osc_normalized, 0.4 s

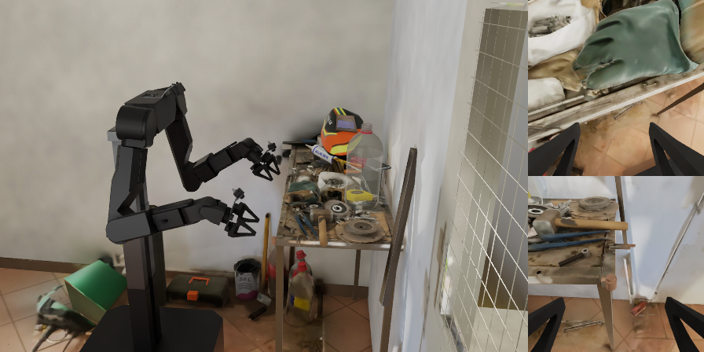R 421 -299 47, 93 0 -36, 1 -100 1, 100. L 451 146 69, 72 -23 -66, -35 -94 -6, 69. Camera 607 -1766 766, -10 93 -34, 99 10 0

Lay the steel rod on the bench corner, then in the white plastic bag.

[-0.113, -0.296, 0.006, -0.003, -0.001, -0.001, -0.99, 0.079, -0.494, 0.151, 0.150, 0.379, -0.469, 0.18]
